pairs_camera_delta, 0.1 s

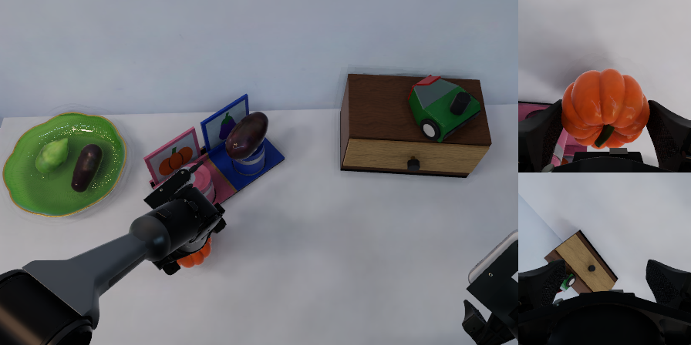R 337 154 663, 11 -21 97, -62 75 23, 96. L -127 126 844, -16 33 93, -71 62 -34, 79. Camera 855, -2 -49 -87

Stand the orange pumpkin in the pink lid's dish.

R: position x=+0 y=+0 z=+0 rotation rx=+0.1 ry=+0.0 rz=+0.0 grip=+1 | L: position x=+0 y=-14 z=-16 rotation rx=+0.1 ry=+1.1 rz=+2.1 grip=-16
